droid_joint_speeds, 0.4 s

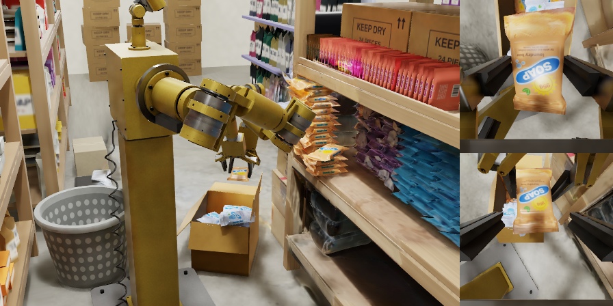R joints -29 92 15 -88 36 78 41, 333 91 -56, 32 48 -82, 84 -54 1, 90. L joints 25 107 -31 -51 -48 116 -131, 364 150 -96, -9 23 -97, 84 -50 -20, 70. Camera -385 -1592 687, 35 87 -34, 93 -38 0

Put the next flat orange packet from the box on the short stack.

[-0.14, 0.12, -0.02, 0.40, -0.12, -0.28, -0.19, 0.00, 0.00, 0.00, 0.00, 0.00, 0.00, 0.00, 0.00, 0.68]
